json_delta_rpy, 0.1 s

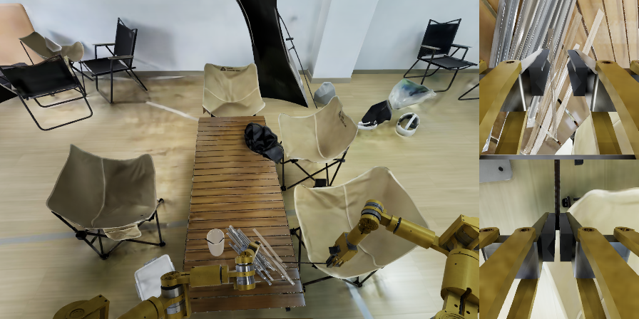R 383 -374 98, 0 11 -99, 100 -8 -1, 4. L 468 -35 57, 49 -19 -85, 75 -41 52, 20. Camera -76 70 1252, 70 -2 -71, -1 -100 2

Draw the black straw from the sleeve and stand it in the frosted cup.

{"right": {"grip": 0.00}, "left": {"position": {"x": -5.3, "y": 10.5, "z": 0.6}, "rotation": {"roll": 0.2, "pitch": 1.5, "yaw": 0.7}, "grip": 0.24}}
